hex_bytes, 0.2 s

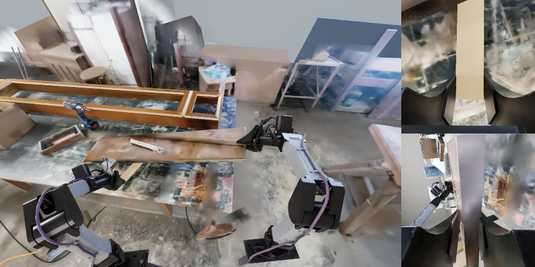R 172 599 474, -76 43 48, 44 89 -10, 25. L -458 808 399, 39 61 69, 90 -8 -43, 39. Camera 852, -2 74 67, 100 3 0

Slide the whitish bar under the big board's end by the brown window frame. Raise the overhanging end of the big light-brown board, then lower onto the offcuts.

801805802800800800FFF84E71C87D8D77FE759FFF
